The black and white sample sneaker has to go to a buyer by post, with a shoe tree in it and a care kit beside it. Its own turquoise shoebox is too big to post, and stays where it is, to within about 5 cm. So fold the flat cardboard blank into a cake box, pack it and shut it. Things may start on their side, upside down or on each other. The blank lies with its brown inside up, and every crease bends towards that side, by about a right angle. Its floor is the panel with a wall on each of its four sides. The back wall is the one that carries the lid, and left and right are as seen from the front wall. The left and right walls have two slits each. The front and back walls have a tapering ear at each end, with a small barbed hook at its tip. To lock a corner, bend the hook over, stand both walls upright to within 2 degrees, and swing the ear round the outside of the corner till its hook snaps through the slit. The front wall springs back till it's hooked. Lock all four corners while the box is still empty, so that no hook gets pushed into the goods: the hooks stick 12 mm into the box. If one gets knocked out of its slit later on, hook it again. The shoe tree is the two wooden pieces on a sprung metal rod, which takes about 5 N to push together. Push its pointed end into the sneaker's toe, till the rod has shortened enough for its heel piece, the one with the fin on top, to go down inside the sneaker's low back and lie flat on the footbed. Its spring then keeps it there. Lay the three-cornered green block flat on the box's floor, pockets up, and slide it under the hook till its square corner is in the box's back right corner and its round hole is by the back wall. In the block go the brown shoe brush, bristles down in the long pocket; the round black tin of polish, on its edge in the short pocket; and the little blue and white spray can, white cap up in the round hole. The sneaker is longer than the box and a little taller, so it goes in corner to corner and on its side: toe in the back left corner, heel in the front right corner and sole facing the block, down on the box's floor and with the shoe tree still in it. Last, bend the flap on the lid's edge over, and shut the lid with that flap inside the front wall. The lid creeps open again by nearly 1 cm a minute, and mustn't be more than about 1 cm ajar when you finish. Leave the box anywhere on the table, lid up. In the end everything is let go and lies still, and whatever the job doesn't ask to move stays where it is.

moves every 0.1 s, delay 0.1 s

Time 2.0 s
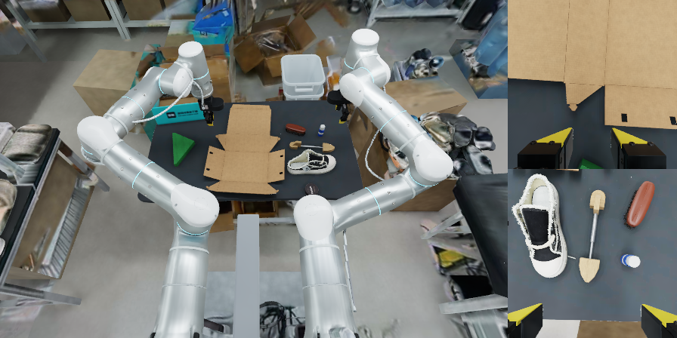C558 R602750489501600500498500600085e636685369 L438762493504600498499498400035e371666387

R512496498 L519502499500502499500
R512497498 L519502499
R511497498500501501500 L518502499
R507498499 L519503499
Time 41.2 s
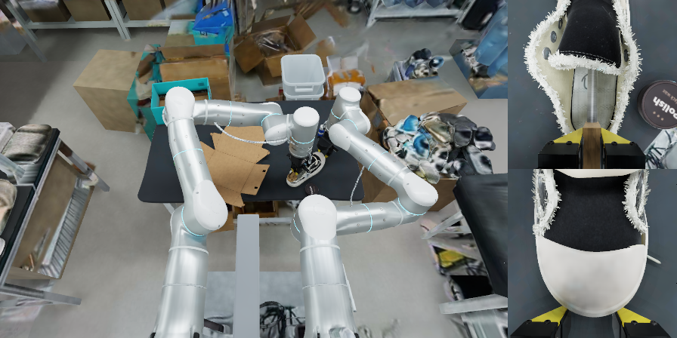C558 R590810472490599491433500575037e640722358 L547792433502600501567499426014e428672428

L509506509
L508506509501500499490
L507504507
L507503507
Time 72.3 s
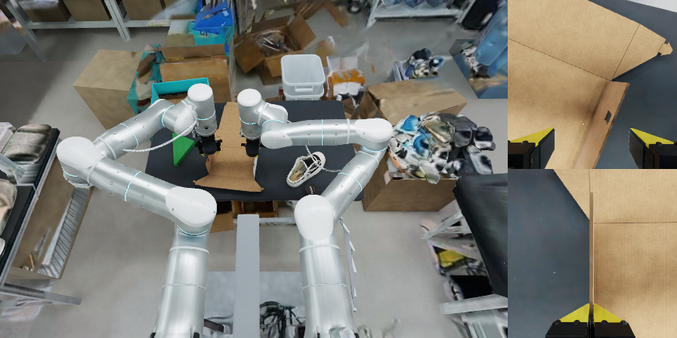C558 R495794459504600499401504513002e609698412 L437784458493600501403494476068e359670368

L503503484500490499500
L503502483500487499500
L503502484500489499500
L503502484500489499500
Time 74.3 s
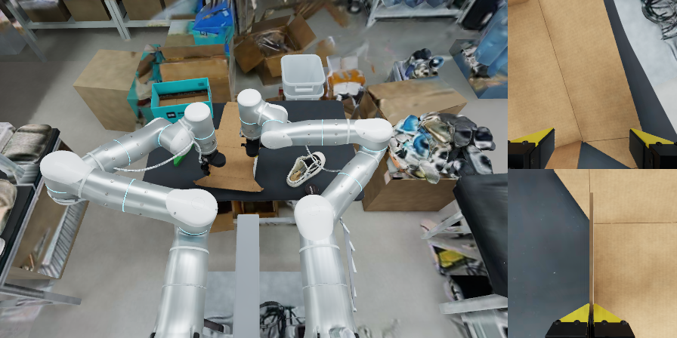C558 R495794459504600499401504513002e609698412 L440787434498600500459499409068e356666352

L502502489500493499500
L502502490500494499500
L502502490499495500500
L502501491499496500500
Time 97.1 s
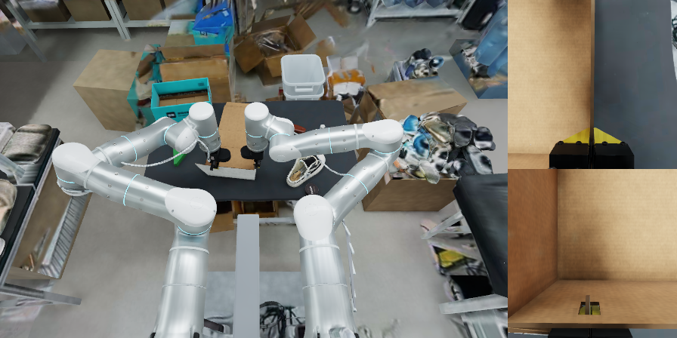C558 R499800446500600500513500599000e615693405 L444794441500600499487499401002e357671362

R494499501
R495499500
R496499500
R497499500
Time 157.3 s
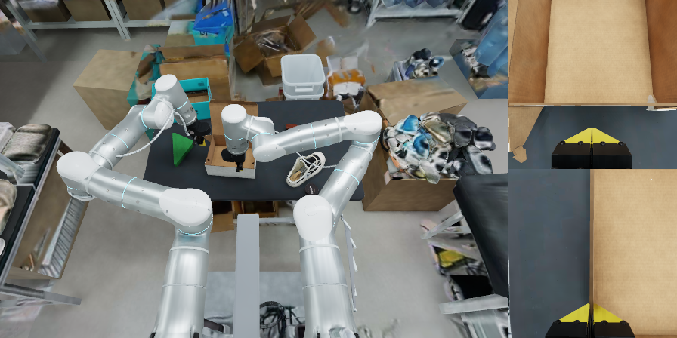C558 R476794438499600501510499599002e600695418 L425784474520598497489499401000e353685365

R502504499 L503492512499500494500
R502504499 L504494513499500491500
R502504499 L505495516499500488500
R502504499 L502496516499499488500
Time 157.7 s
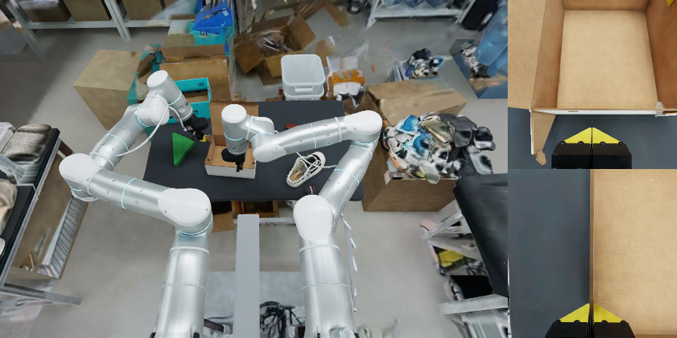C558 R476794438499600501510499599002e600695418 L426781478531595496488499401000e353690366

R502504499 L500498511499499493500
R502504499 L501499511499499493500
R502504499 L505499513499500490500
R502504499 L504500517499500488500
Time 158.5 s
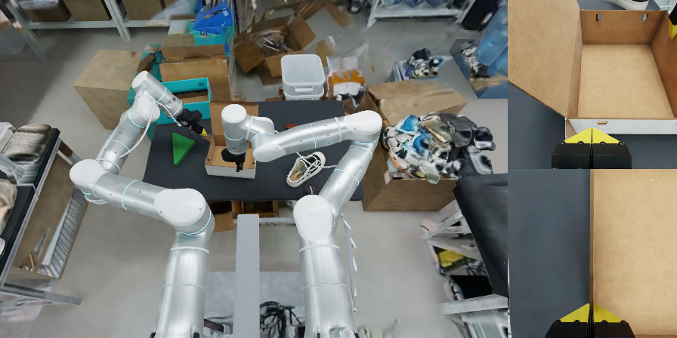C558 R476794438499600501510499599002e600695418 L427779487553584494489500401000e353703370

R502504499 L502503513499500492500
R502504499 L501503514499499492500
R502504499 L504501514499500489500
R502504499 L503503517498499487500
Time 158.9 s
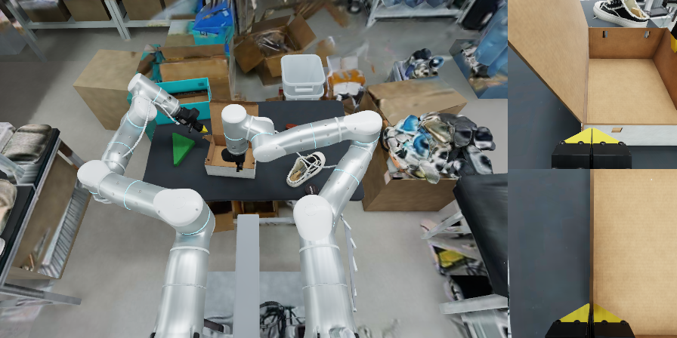C558 R476794438499600501510499599002e600695418 L428779493566575493489500401000e355711374

R502504499 L502503512498499492500
R502504499 L502504512499500494500
R502504499 L505503513500501493500
R502504499 L504505516499500492500
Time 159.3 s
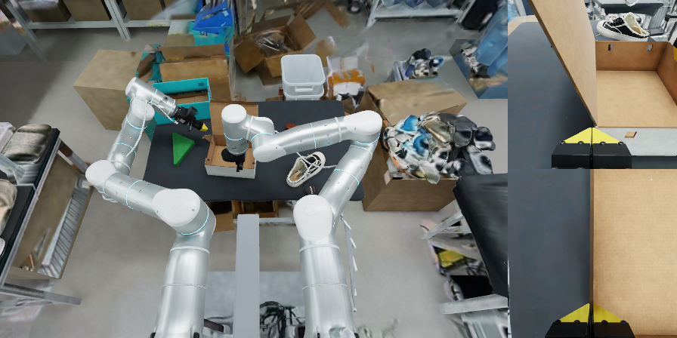C558 R476794438499600501510499599002e600695418 L428780497575566492489500401000e358718379

R502504499 L503505516498499492500
R502504499 L503504515499499493500
R502504499 L505505513499500493500
R502504499 L507505512499500492500
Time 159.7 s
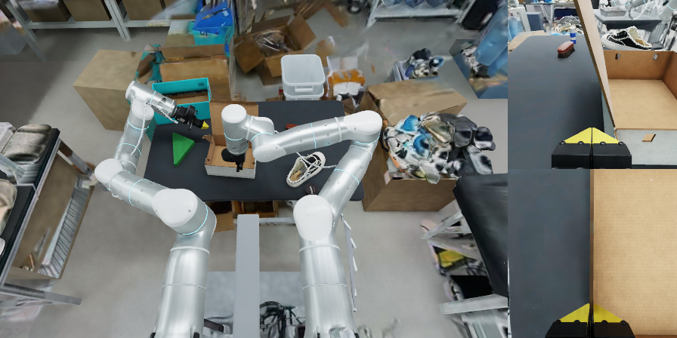C558 R476794438499600501510499599002e600695418 L429781502581557491489500401000e362723384

R502504499 L507506512499500492500
R502504499 L507505510499500492500
R502504499 L505503509499499495500
R502504499 L507502505
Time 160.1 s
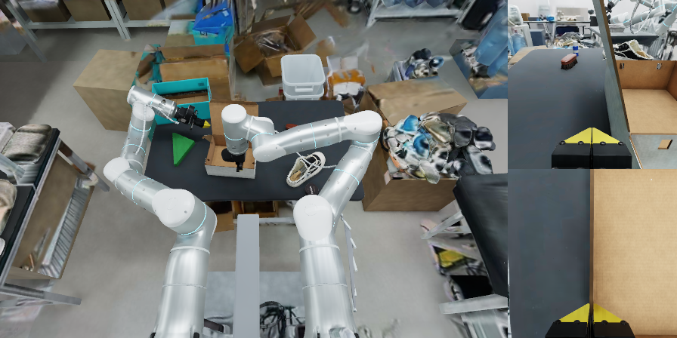C558 R476794438499600501510499599002e600695418 L431783505587549490489500401000e366728389

R502504499 L509500502
R502504499 L511499501
R502504499 L511500500
R502504499 L511500500
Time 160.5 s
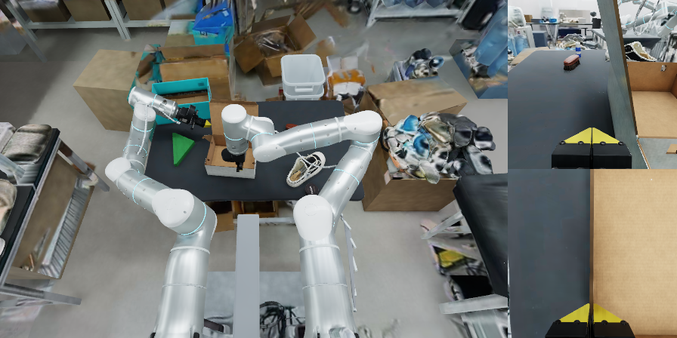C558 R476794438499600501510499599002e600695418 L432784507588548491490499400000e367729389

R502504499 L510500499
R502504499 L509500499
R502504499 L508501499
R502504499 L508501499
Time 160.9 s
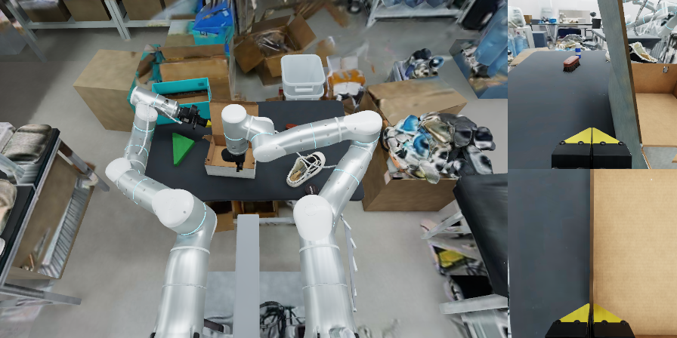C558 R476794438499600501510499599002e600695418 L434783507588547491490500400000e367730389

R502504499 L507501499
R502504499 L506501499
R502504499 L506501499
R502504499 L506501499
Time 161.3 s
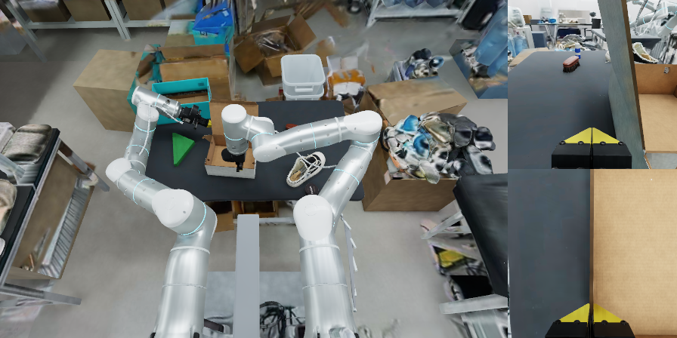C558 R476794438499600501510499599002e600695418 L436783507588547491490500401000e367730389

R502504499 L506501499
R502504499 L505501499
R502504499 L505501499
R502504499 L505501499
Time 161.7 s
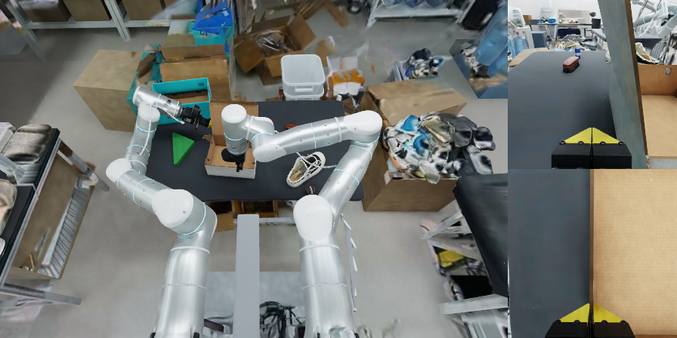C558 R476794438499600501510499599002e600695418 L438783507588547491490500401000e367731389

R502504499 L505501499
R502504499 L506501499
R502504499 L505501500
R502504499 L503501499
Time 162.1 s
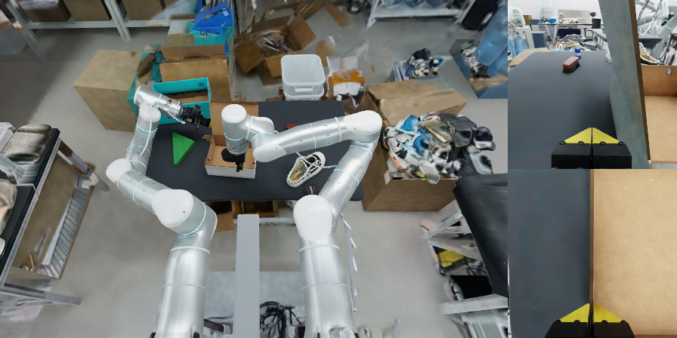C558 R476794438499600501510499599002e600695418 L439783507588547491490500401000e367731389

R502504499 L502501499
R502504499 L503501500
R502504499 L503501500
R502504499 L502501500
R502504499
R502504499
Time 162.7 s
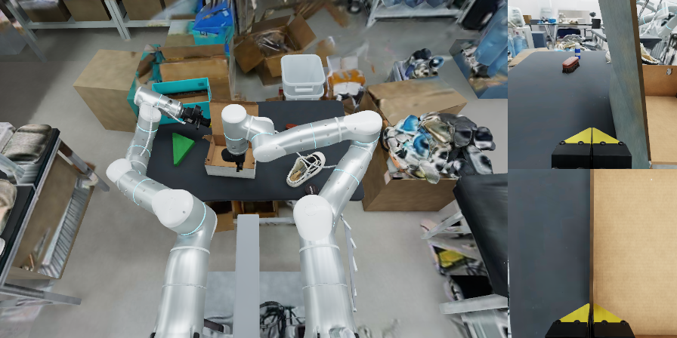C558 R476794438499600501510499599002e600695418 L439784507588547491490500401000e367731389

R502504499
R502504499
R502504499
R502504499
R502504499
R502504499
R502504499 L500499497
R502504499 L499499495
R502504499 L498499493
R502504499 L496499495
R502504499 L497499496
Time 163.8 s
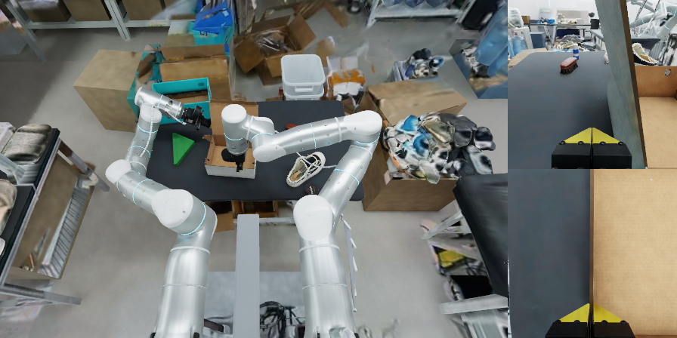C558 R476794438499600501510499599002e600695418 L440784505588547490489500401000e366731388

R502504499 L497499496
R502504499 L497498495
R502504499 L496498496
R502504499 L496498497
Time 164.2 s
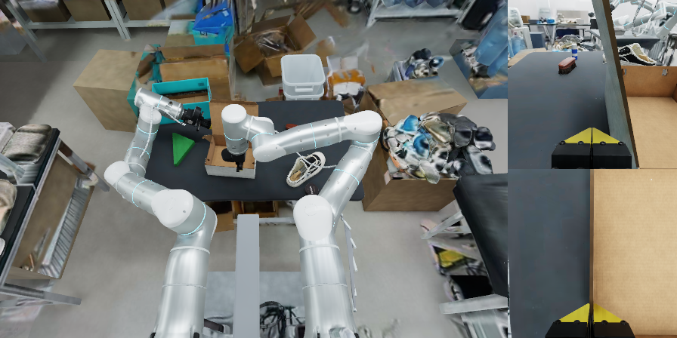C558 R476794438499600501510499599002e600695418 L440784503588547490489500401000e365732386

R502504499 L497499498
R502504499 L497499497
R502504499 L497499497
R502504499 L497499497
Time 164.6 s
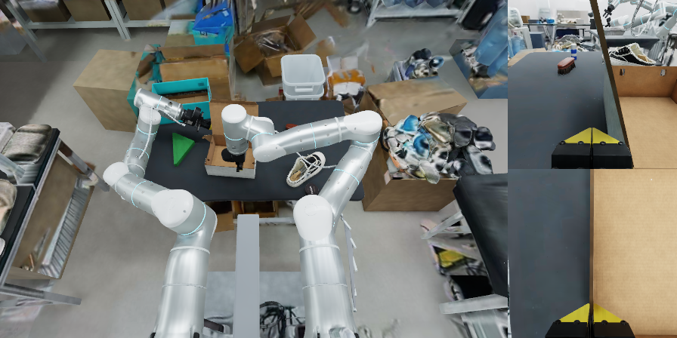C558 R476794438499600501510499599002e600695418 L440783503588547490489500401000e365732385

R502504499 L497498497
R502504499 L497498497
R502504499 L496498498
R502504499 L496499498
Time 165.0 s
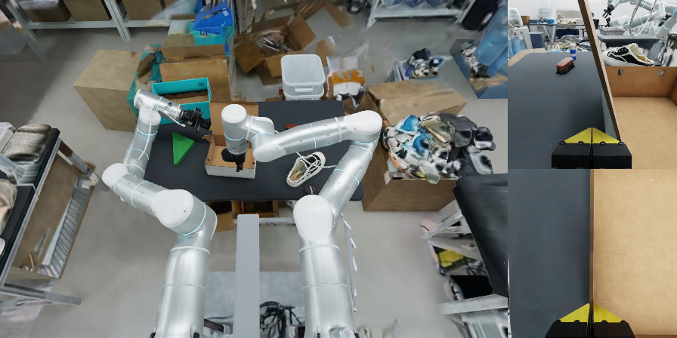C558 R476794438499600501510499599002e600695418 L440783501588547490489500401000e364732384

R502504499 L497499497
R502504499 L497499497
R502504499 L497499497
R502504499 L497499498
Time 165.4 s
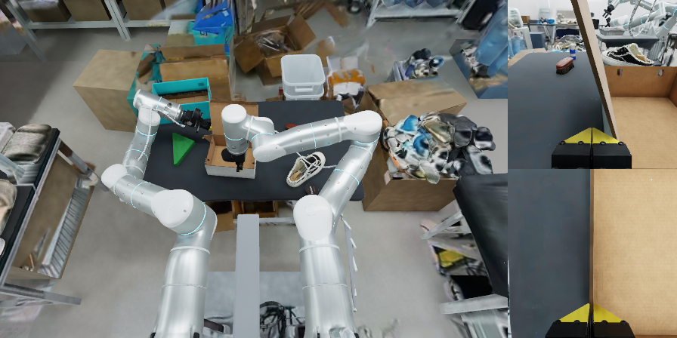C558 R476794438499600501510499599002e600695418 L439783501588547490489500401000e364732383

R502504499 L497499498
R502504499 L498499499
R502504499 L498500499
R502504499 L498500499
R502504499
R502504499
R502504499
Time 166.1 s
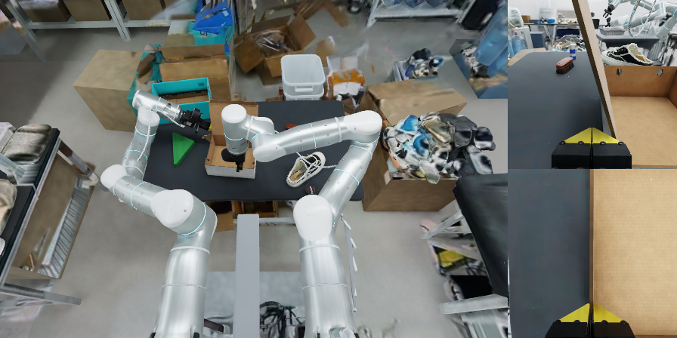C558 R476794438499600501510499599002e600695418 L439783500588547491490500401000e363732383

R502504499
R502504499
R502504499
R502504499
R502504499
R502504499 L495498502
R502504499 L489497503
R502504499 L485496506
R502504499 L485495508
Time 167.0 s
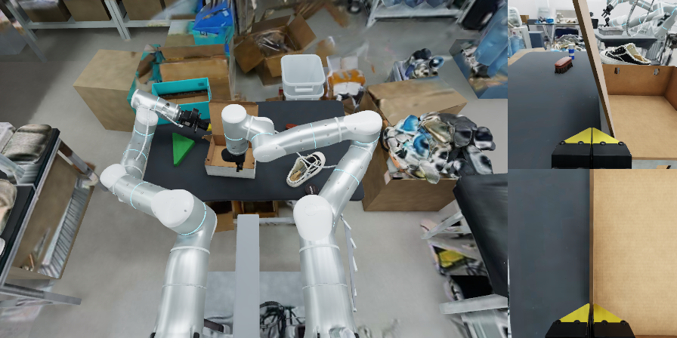C558 R476794438499600501510499599002e600695418 L437783500587547490489499401000e363731383

R502504499 L486495508
R502504499 L486495508
R502504499 L489496507
R502504499 L489498506502498505500
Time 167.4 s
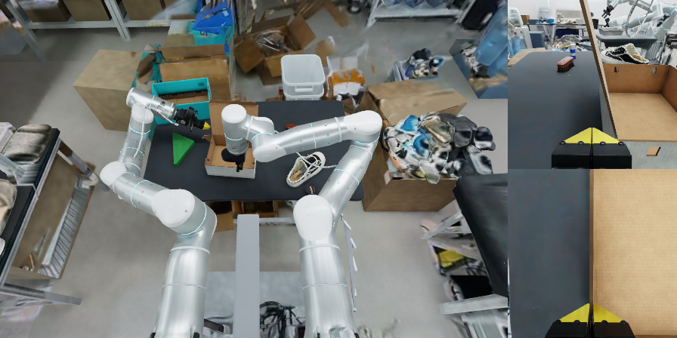C558 R476794438499600501510499599002e600695418 L431781501587547490489499401000e363728384

R502504499 L487500503504497512500
R502504499 L489500498505497516500
R502504499 L493500495505497516500
R502504499 L496501492505497516500
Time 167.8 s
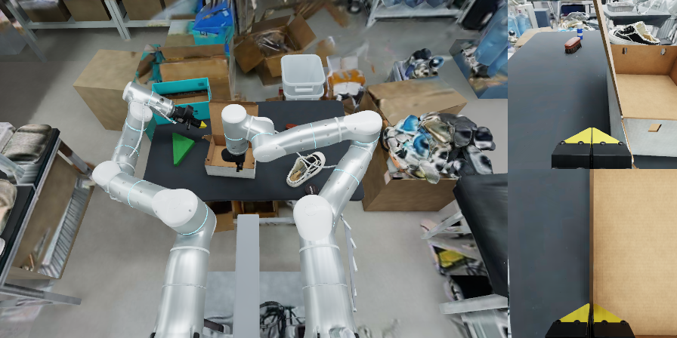C558 R476794438499600501510499599002e600695418 L425782503578563497494502400000e359721380

R502504499 L497501492505497517500
R502504499 L497501491506497517500
R502504499 L498501491506497517500
R502504499 L497502490505497517500
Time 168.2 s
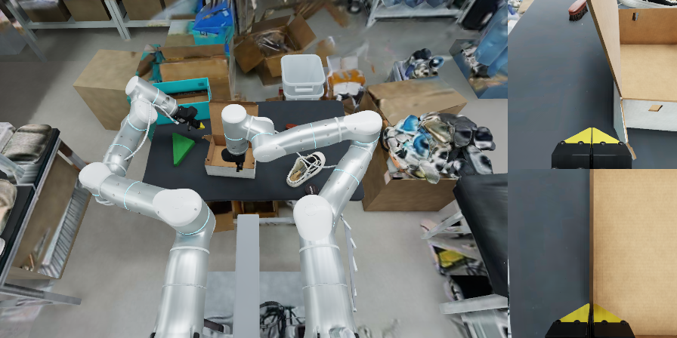C558 R476794438499600501510499599002e600695418 L422783502559580507500509400000e354712372

R502504499 L497503491506497516500
R502504499 L498504491506497516500
R502504499 L497506490505496517500
R502504499 L498505491506497517500
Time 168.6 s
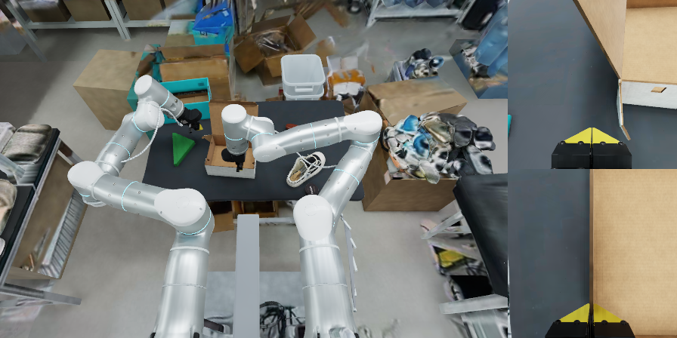C558 R476794438499600501510499599002e600695418 L419784501540590516504516401000e352703367

R502504499 L500506491506497516500
R502504499 L499507491506497516500
R502504499 L499507492506497516500
R502504499 L501509493504498512500
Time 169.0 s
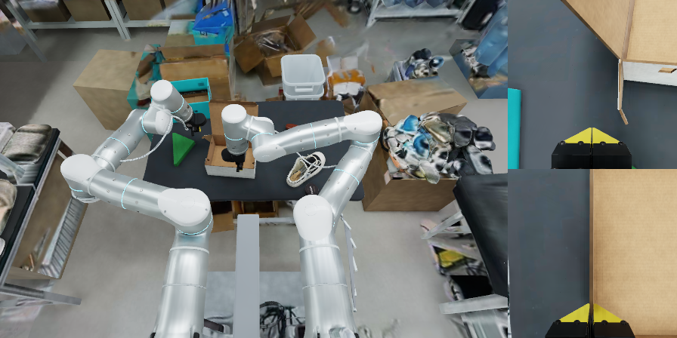C558 R476794438499600501510499599002e600695418 L415786499515595527506527404000e353690365

R502504499 L502512493503500509500
R502504499 L501513495502499507500
R502504499 L501510495501500504500
R502504499 L503508498
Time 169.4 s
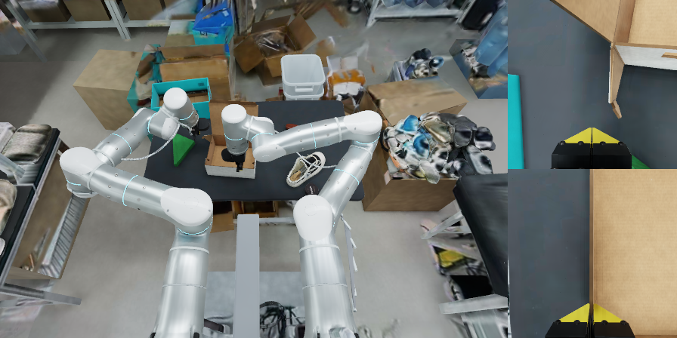C558 R476794438499600501510499599002e600695418 L414789497499594533505533406000e355683367

R502504499 L502509499
R502504499 L502509500
R502504499 L501509500
R502504499 L500508501
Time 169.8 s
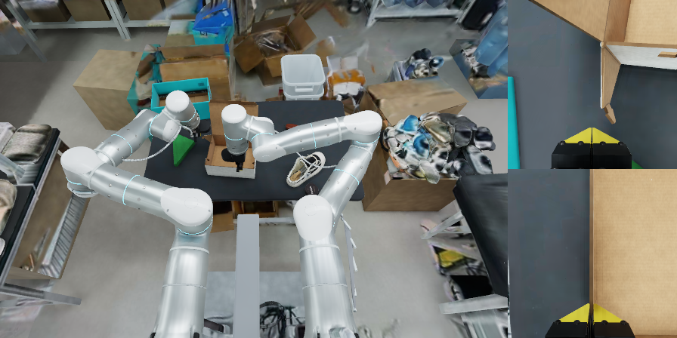C558 R476794438499600501510499599002e600695418 L414792497498594534504534406000e355683367

R502504499 L500507501
R502504499 L501507501
R502504499 L501506501
R502504499 L501506500
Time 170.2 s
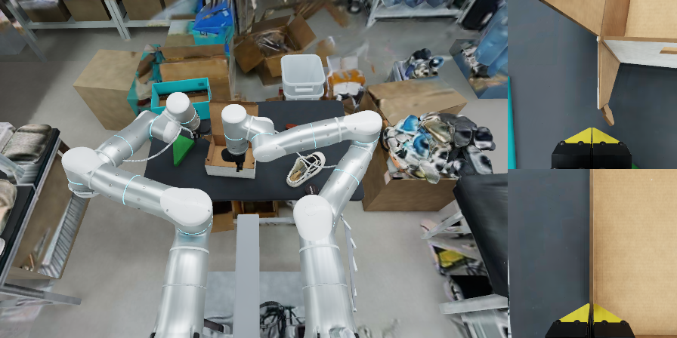C558 R476794438499600501510499599002e600695418 L414794497498594533504534406000e355684368

R502504499 L501505501
R502504499 L501505501
R502504499 L501505501
R502504499 L500505501
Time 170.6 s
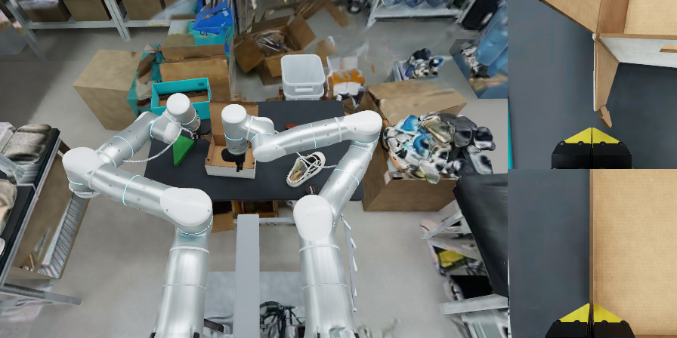C558 R476794438499600501510499599002e600695418 L414795496498594533504533406000e355685368

R502504499 L500505501
R502504499 L501505501
R502504499 L501505501
R502504499 L501504501
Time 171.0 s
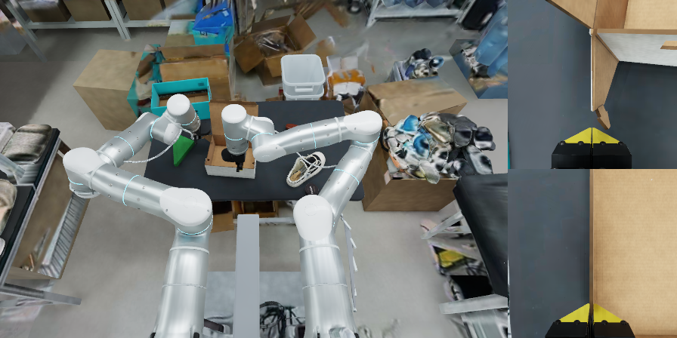C558 R476794438499600501510499599002e600695418 L414796496498594533504533406000e355686368

R502504499 L501504501
R502504499 L501505501
R502504499 L501504501
R502504499 L501503501
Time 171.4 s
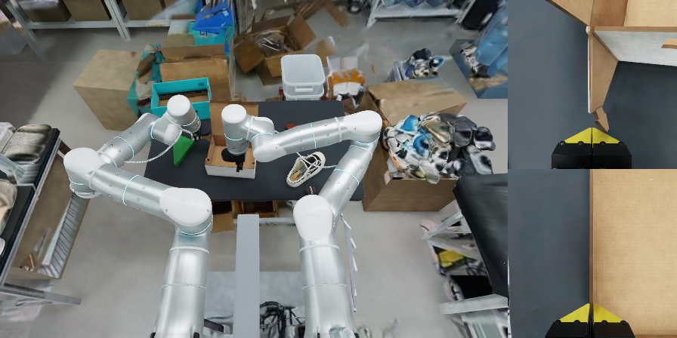C558 R476794438499600501510499599002e600695418 L414797496498594533504534406000e355686369

R502504499 L501502501
R502504499 L501502501
R502504499
R502504499
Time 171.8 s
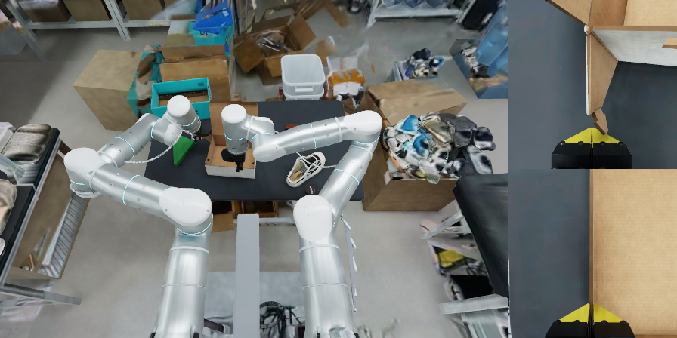C558 R476794438499600501510499599002e600695418 L414798496499594533504533406000e355687369

R502504499
R502504499
R502504499
R502504499
R502504499
R502504499
R502504499
R502504499
R502504499 L502500499500498500500
R502504499 L505500499500496500500
R502504499 L507500498500496501500
R502504499 L508500498500497501500
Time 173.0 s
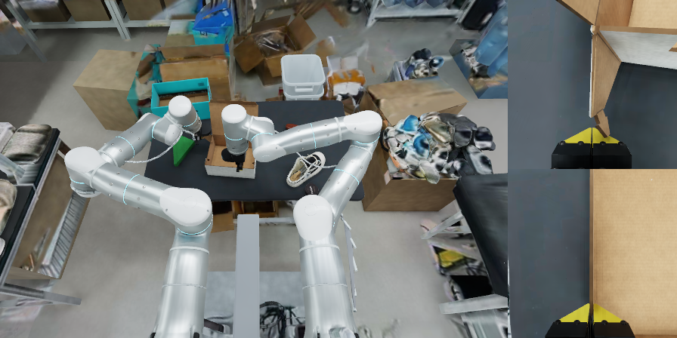C558 R476794438499600501510499599002e600695418 L415798497497594534509534406000e355686370

R502504499 L507499498
R502504499 L505498498500498500500
R502504499 L504498498500496500500
R502504499 L505498498500497500500
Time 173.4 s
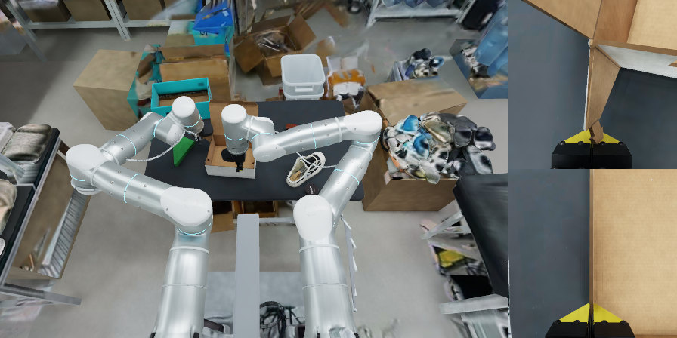C558 R476794438499600501510499599002e600695418 L416799496496594533513534407000e356685371

R502504499 L506498499500498500500
R502504499 L506499499500498500500
R502504499 L506498499
R502504499 L506498498500498500500
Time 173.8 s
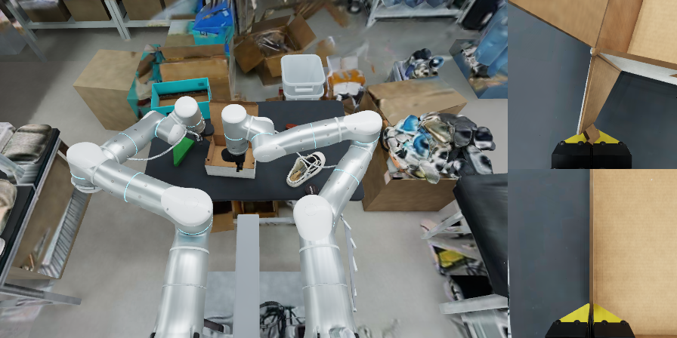C558 R476794438499600501510499599002e600695418 L417799495494594533517533407000e357683372

R502504499 L505498499500497500500
R502504499 L505498499500498501500
R502504499 L505498499500498500500
R502504499 L506498499500499500500
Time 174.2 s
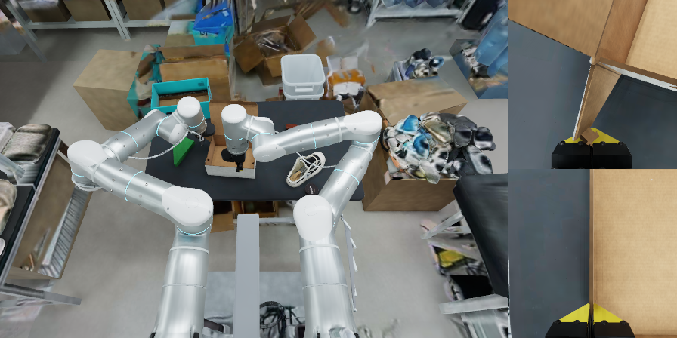C558 R476794438499600501510499599002e600695418 L418799495492594533521533408000e357682373

R502504499 L505499499
R502504499 L505499500
R502504499 L505498500
R502504499 L504498500
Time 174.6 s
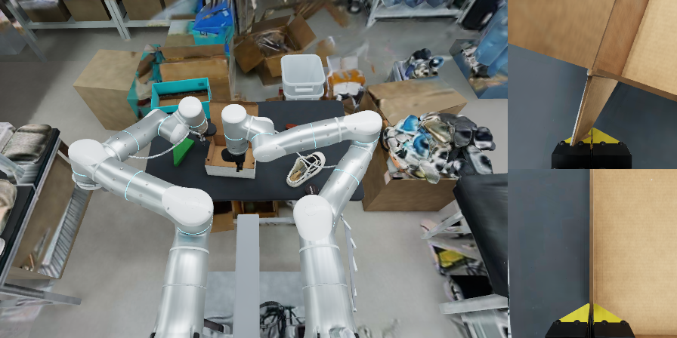C558 R476794438499600501510499599002e600695418 L419799495492594532522533408000e358682374

R502504499 L503498500
R502504499 L502499500
R502504499 L501499500
R502504499
R502504499
R502504499
R502504499
R502504499
R502504499
R502504499
R502504499
R502504499
R502504499 L497499502500507500500
R502504499 L494499504500515500500
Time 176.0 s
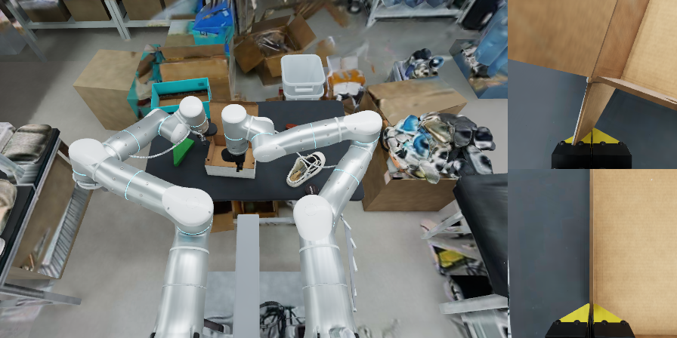C558 R476794438499600501510499599002e600695418 L420798495493594533519534408000e358682374

R502504499 L493500506500516499500
R502504499 L492502507500516499500
R502504499 L494502507500515499500
R502504499 L495502506500515499500
